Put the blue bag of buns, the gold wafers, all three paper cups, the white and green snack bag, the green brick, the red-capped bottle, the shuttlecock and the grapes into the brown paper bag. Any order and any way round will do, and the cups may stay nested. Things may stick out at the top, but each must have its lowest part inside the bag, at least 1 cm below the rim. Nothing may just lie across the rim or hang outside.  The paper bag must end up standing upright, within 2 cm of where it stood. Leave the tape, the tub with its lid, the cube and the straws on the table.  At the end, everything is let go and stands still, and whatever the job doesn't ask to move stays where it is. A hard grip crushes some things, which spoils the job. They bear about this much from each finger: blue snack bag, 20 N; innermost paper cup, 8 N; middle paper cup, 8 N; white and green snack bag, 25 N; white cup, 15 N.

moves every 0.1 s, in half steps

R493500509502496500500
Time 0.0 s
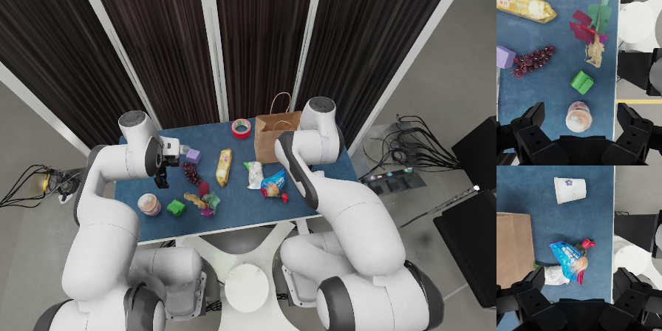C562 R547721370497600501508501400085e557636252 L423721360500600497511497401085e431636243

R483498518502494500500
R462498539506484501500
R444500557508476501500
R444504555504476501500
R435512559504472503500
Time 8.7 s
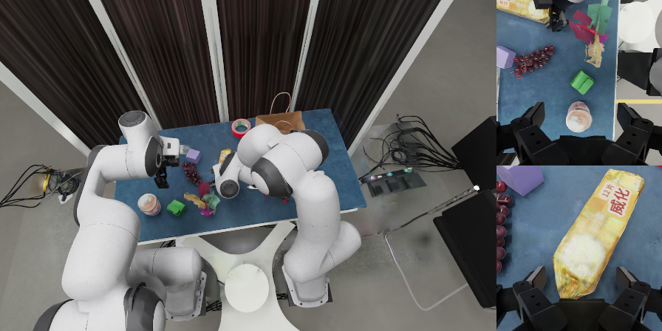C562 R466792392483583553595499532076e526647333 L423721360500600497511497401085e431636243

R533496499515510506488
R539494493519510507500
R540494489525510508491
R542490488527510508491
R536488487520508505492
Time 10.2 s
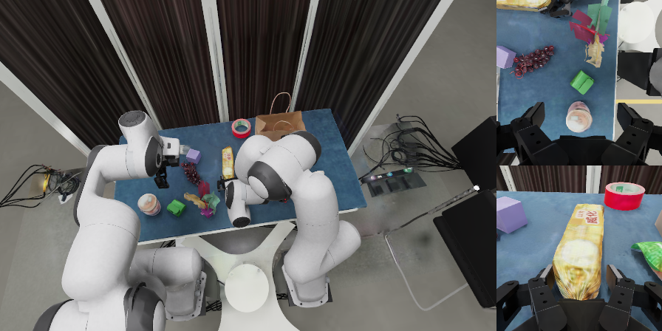C562 R474790395481549585598501522061e522648332 L423721360500600497511497401085e431636243

R522502487508502499500
R520502487
R520500487
R520500487
R520500487
R520500487
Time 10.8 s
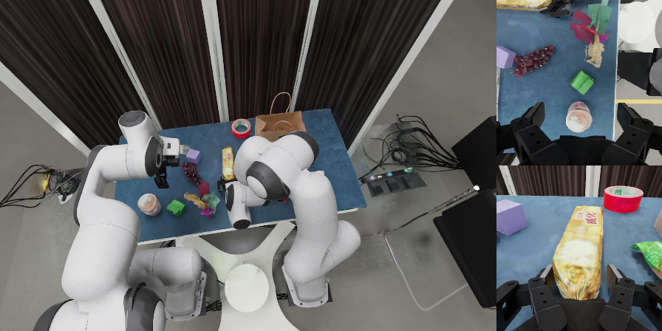C562 R474791395480547586598502521061e521649333 L423721360500600497511497401085e431636243

R520500487
R520500487
R516498490
R512496498
R508494501
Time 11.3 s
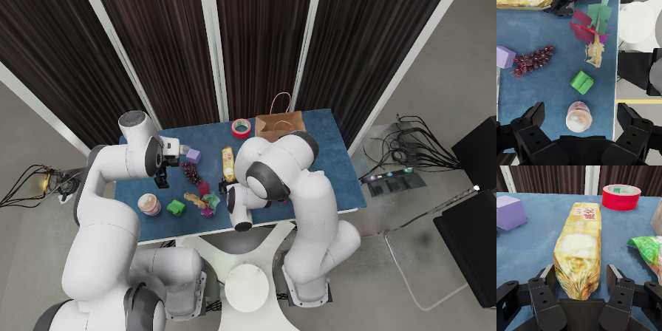C562 R476791393481547586598500522061e521649333 L423721360500600497511497401085e431636243

R508494503
R508494503
R508494503
R508494503
R508494503
R506494503
R504494501
R500494500
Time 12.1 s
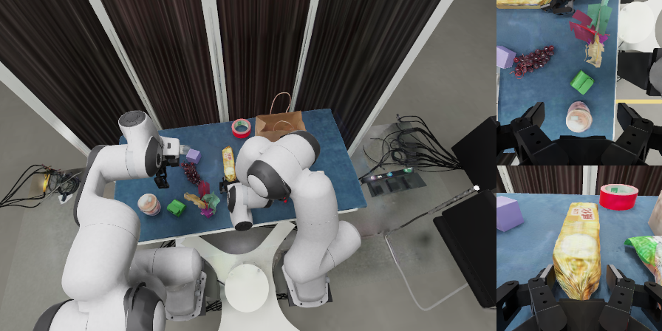C562 R477791394481547586598501521061e522649333 L423721360500600497511497401085e431636243

R500494498
R500494498
R500494498
R500494498
R500494498
R500494498
R500494500
R500496500
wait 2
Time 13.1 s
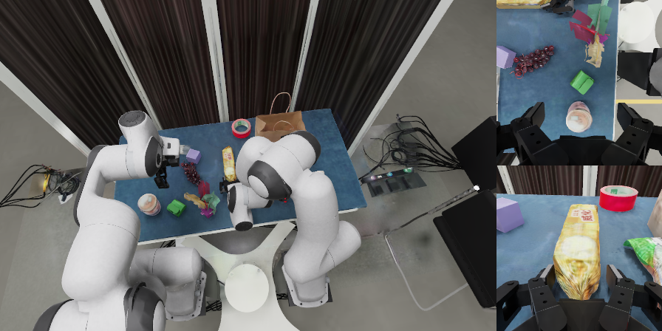C562 R477791393481547586598501521061e522649333 L423721360500600497511497401085e431636243

hold
hold
R498500500500500498464
R498500500500500498464
R498500500500500498467
R500500500500500498480
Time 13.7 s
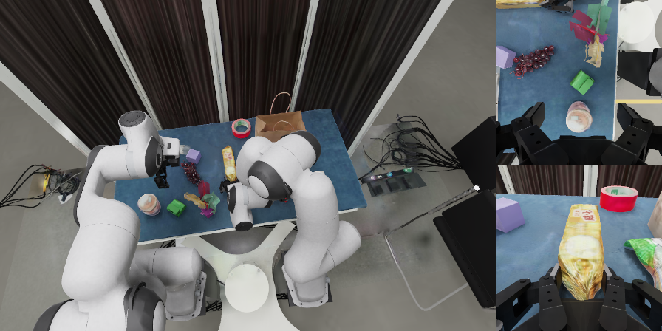C562 R477790393481547586598500521044e522649333 L423721360500600497511497401085e431636243

R500502502500502498481
R500502502500502498481
hold
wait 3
R500490500
R502478498
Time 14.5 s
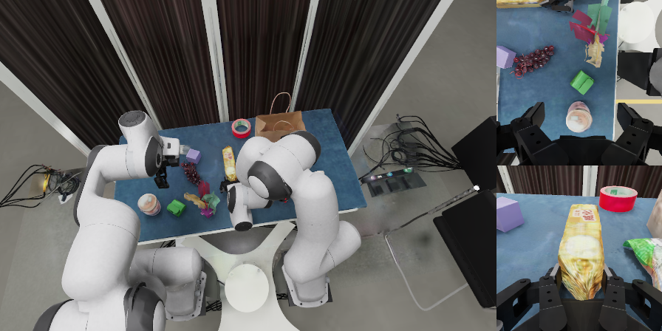C562 R477790393482547587598500521044e523648332 L423721360500600497511497401085e431636243

R505452497
R505426495
R509408493498498502490
R513398496
R516398500496498501490
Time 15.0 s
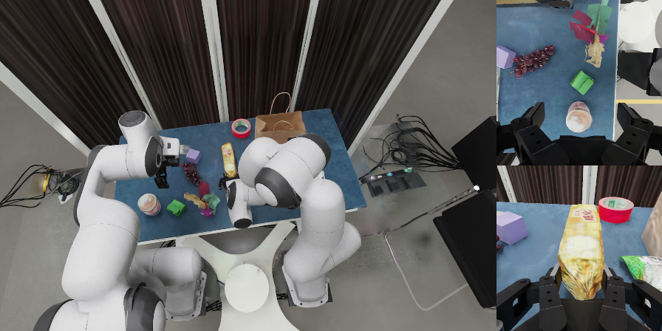C562 R477780393482548586598500521044e527642324 L423721360500600497511497401085e431636243

R520404505494500499490
R518416517490500499490
R516426527488500500490
R515436536486502500490
R514442544484502500490
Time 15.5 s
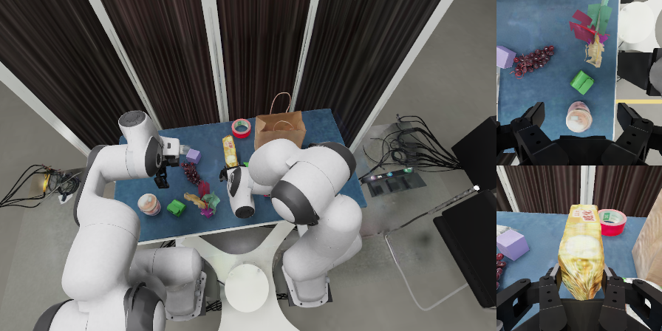C562 R480766396482553583598500521044e536634313 L423721360500600497511497401085e431636243

R508446546484502500490
R504450543486502500490
R503454539486500500490
R503458535486500500490
R505458535486500500490
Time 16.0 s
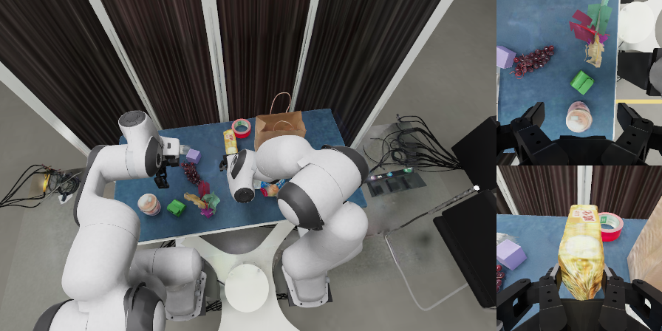C562 R481758402484560578598501520044e540632310 L423721360500600497511497401085e431636243

R505458535488500500490
R505456535488500500490
R505456533488500500490
R506458531488500500490
R508458529488500500490
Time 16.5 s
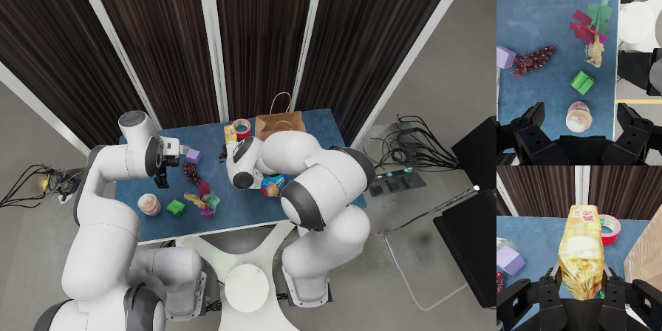C562 R481752407485566573598501519044e542631309 L423721360500600497511497401085e431636243

R509460525490500501490
R509460525490500501490
R509460523490500501490
R509460523490498503490
R509458525490498503490
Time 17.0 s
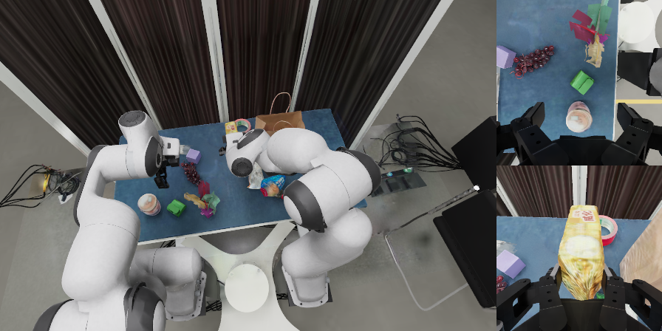C562 R482747410486572569598502518044e544631307 L423721360500600497511497401085e431636243

R509458525492498503490
R509458525492498501490
R507460521492498501490
R509460520492498503490
R512462516492498503490
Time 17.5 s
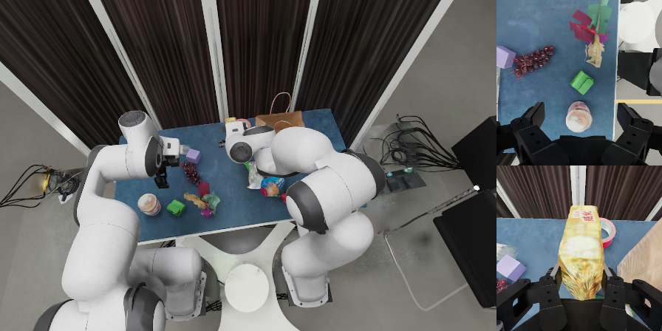C562 R483741414487576564598502517044e545630306 L423721360500600497511497401085e431636243

R514462512492498503490
R517462508492500501490
R517462506492500501490
R515462506494500501490
R516462504494500501490
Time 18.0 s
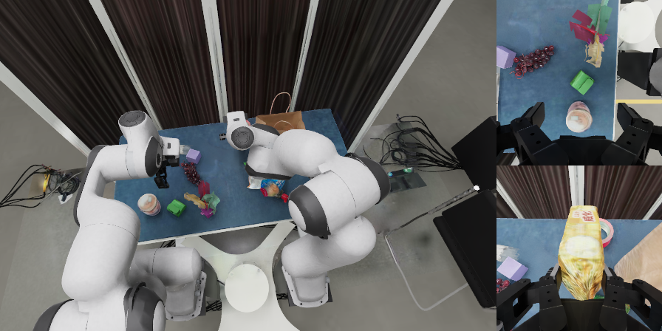C562 R484736417487580559598504517044e546630303 L423721360500600497511497401085e431636243

R514462504494500499490
R516460504492500499490
R515458506492500499490
R515456506492500499490
R515456510492500499490
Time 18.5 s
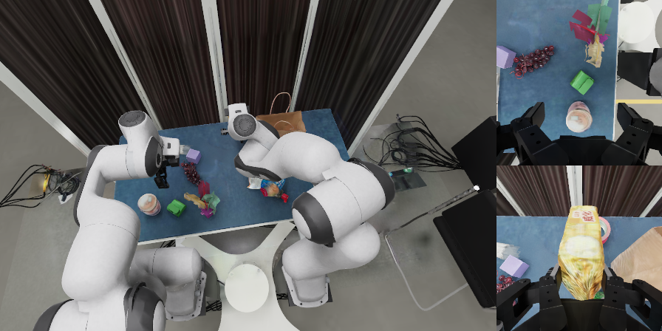C562 R486730418487584553599504517044e548629299 L423721360500600497511497401085e431636243

R514454512492500499490
R512452518492502499490
R511450520492502499490
R509450521492502499490
R511450522492500499490
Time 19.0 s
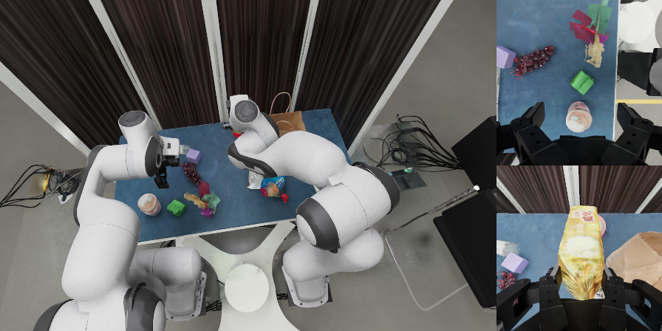C562 R489724419489588547599504515044e549628296 L423721360500600497511497401085e431636243

R513448522490500499490
R515446522490500501490
R517442523488502500490
R519440523488502500490
R519440523488502498490
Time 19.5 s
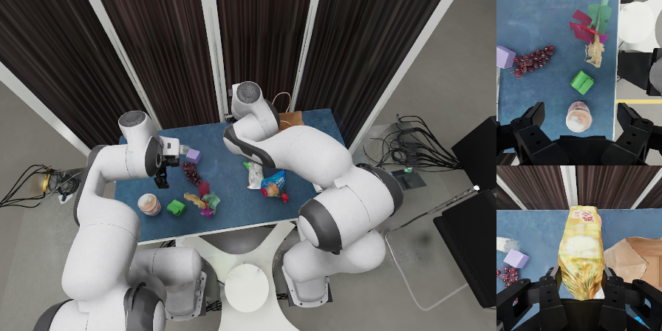C562 R492716420490592539599505514044e550628295 L423721360500600497511497401085e431636243

R521438523488502498490
R523438523488502498490
R531434525486502500490
R535430527484502500490
R540428528482502499490
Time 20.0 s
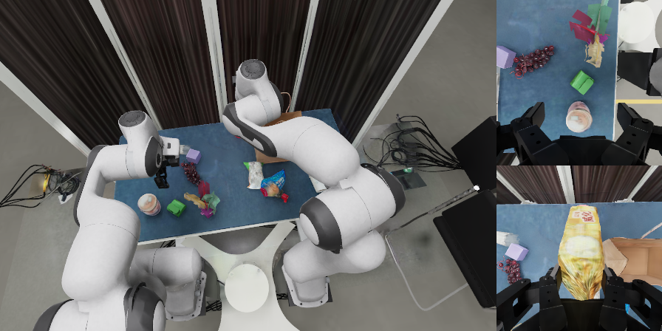C562 R497706421492595529599505513044e551628296 L423721360500600497511497401085e431636243

R544426530480502497490
R552426534478502497490
R557428538476504497490
R565432543477504495490
R572438549475506494490
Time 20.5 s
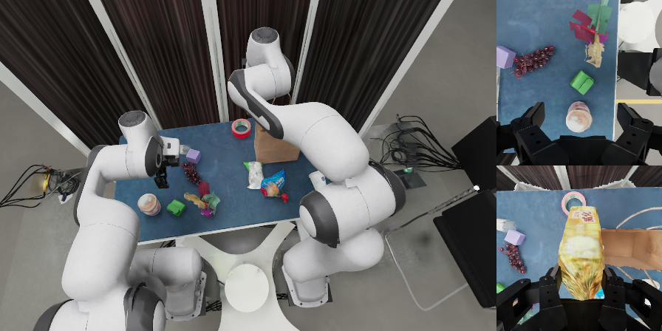C562 R507693421494599513599505512044e551629299 L423721360500600497511497401085e431636243

R578442549473506494490
R582444550473506494490
R588452549471506494490
R586460549473506492490
R566474546479506493490
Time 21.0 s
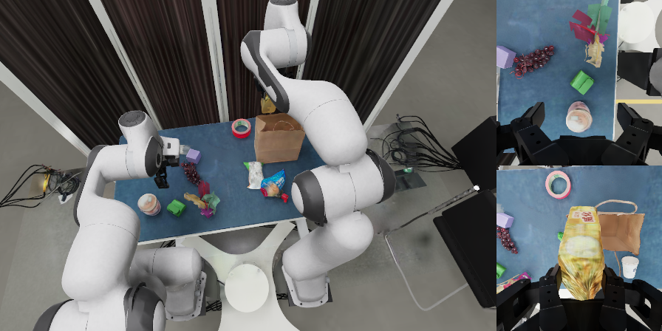C562 R522683422497600494599504510044e549631309 L423721360500600497511497401085e431636243

R559484543481506493490
R551490538483506494490
R550492533483506494490
R546492533487506494490
R544494532489506494490
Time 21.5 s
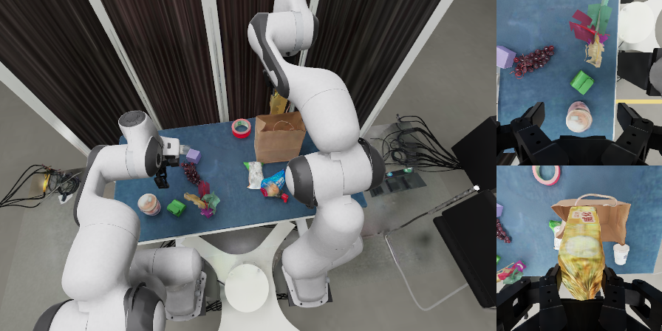C562 R530682424499598483600502509044e547634318 L423721360500600497511497401085e431636243

R538496532491506495490
R537498527493506495490
R535498527493506495490
R535500525492506497490
R535500525492506497490
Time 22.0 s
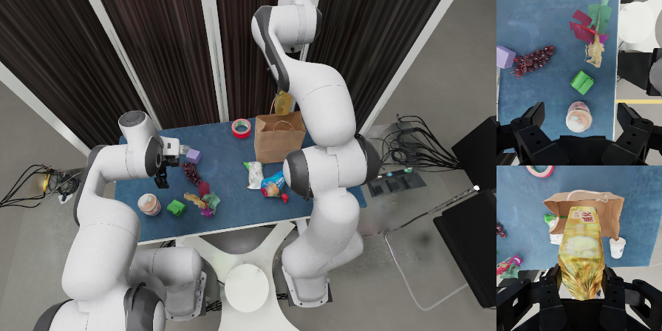C562 R534681424500597476600502508044e547636323 L423721360500600497511497401085e431636243

R531500525495506495490
R525500526497506495490
R519500525499504496490
R515500522
R515500522501504496490
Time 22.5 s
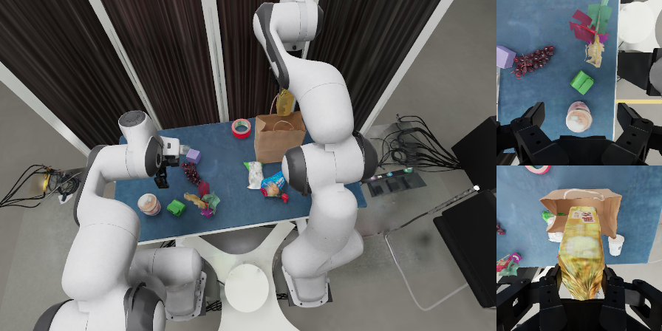C562 R535681425501597474600502508044e546638326 L423721360500600497511497401085e431636243

R517500521501506496490
R517500521503506496490
R517500521503506496490
R517502521503506496490
R517502521503506496490
R517502521503506496490
R517502521503506496490
R517502521503506496490
R515502520501506496490
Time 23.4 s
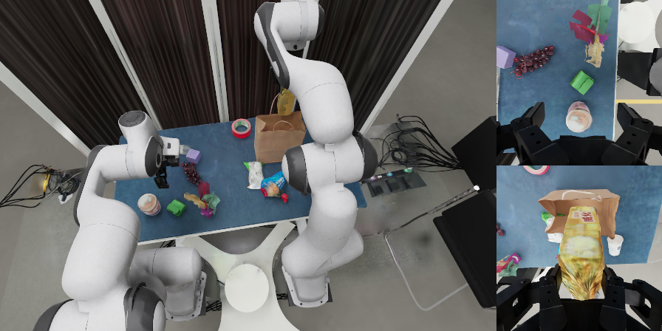C562 R536681425501597474600501507044e546638327 L423721360500600497511497401085e431636243

R510502518
R504502513
R499500506
hold
hold
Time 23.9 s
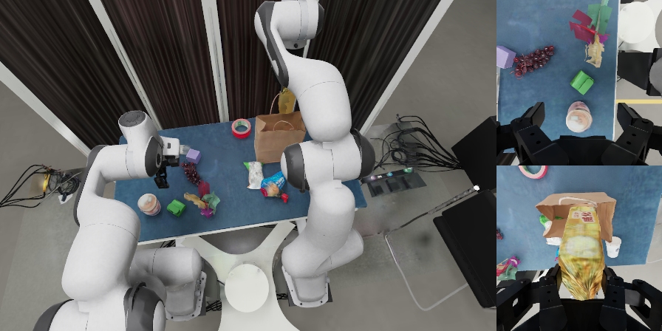C562 R537682428501597475600500507044e546639329 L423721360500600497511497401085e431636243

R500496498
R501498496
hold
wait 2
R511504495494502499490
R519506497490502497490
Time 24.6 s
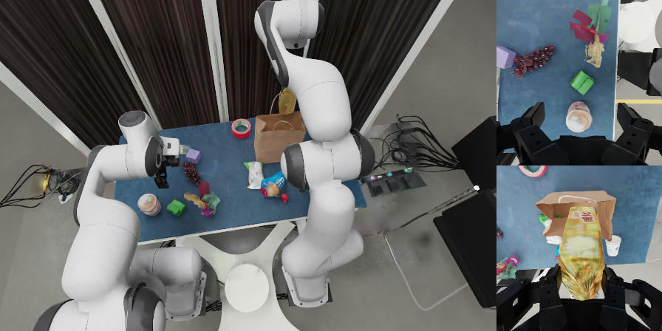C562 R537681427501596473600500506044e546639329 L423721360500600497511497401085e431636243

R523508497488502496490
R520508503490502497490
R518508503490500497490
R516508502490500499490
R516508500490498499490
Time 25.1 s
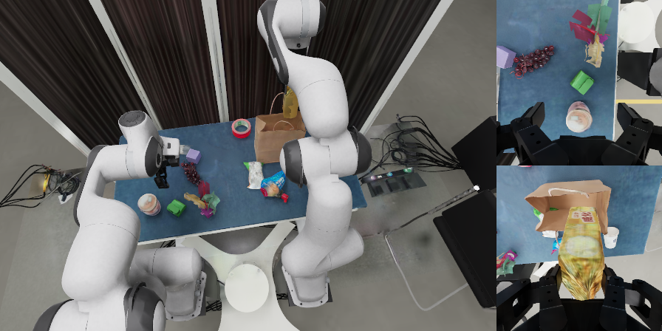C562 R541683426503594466600499504044e546642333 L423721360500600497511497401085e431636243

R514506502492498499490
R512506502492498499490
R508502501
R506500503
R504498503
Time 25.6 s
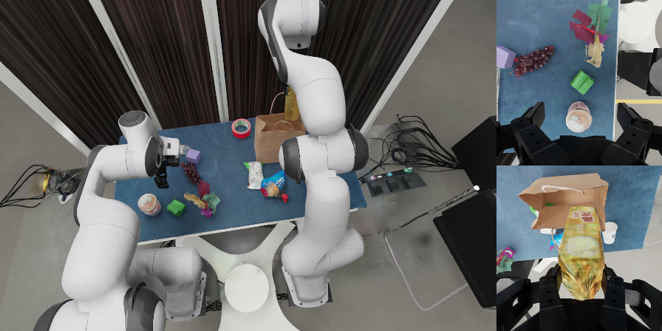C562 R542684426503593463600497503044e546644336 L423721360500600497511497401085e431636243

R504498503
R504498501
R504498501
R504498501
R504498501
R504498501
R504500501
R504500501
hold
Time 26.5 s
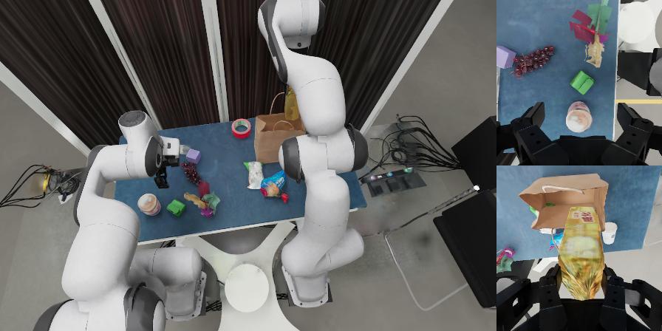C562 R542684426504593463600498503044e546644337 L423721360500600497511497401085e431636243

hold
hold
R502510500
R502520500
R502550500501498496490
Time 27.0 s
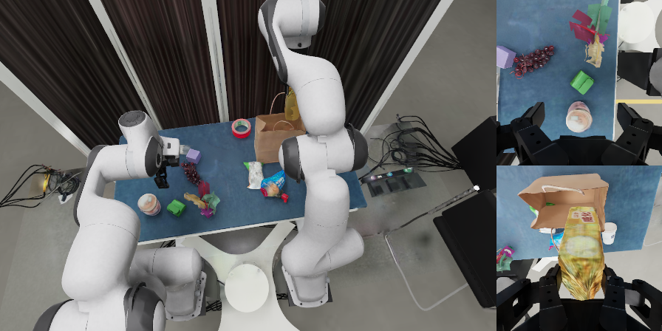C562 R542685426504593462600498504044e546644337 L423721360500600497511497401085e431636243

R502576502499500494490
R502600500499500490490
R501610496500498488490
R501586492502498488490
R502582488502498484490
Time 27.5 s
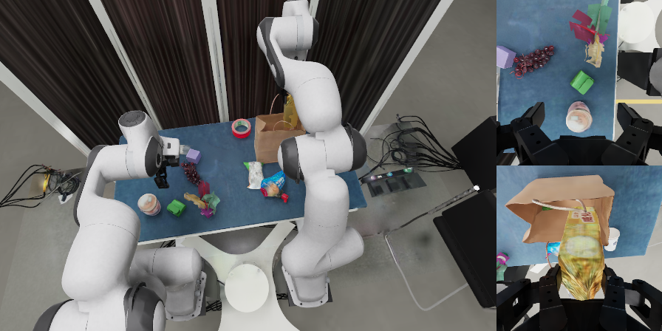C562 R542701428505592460600497505043e545645337 L423721360500600497511497401085e431636243

R504580486505500482490
R504562486506500485490
R502572484506500485490
R503578482508500485490
R503562482508500485490
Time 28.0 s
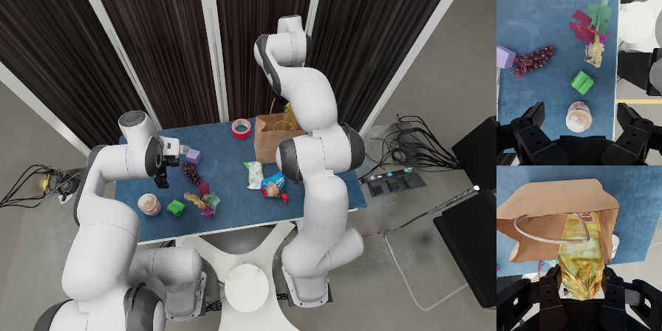C562 R543714429509592461600493505043e544645337 L423721360500600497511497401085e431636243

R501566480508500485490
R501570478510500483490
R501576480512500484490
R501582478512498484490
R500580474512498484490
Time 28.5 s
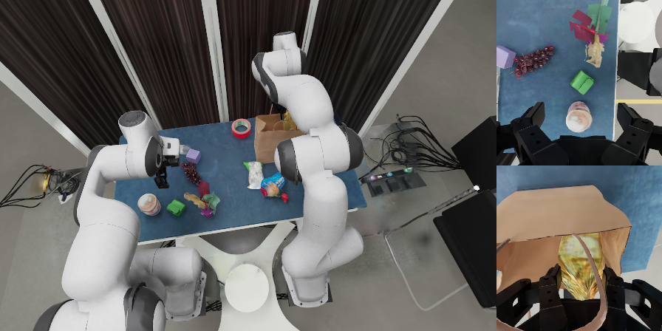C562 R543729430513592464599488504043e543645336 L423721360500600497511497401085e431636243

R500576474512498484490
R500566474514498486490
R499558476514496486490
R499552476514496488490
R497548475514496488490
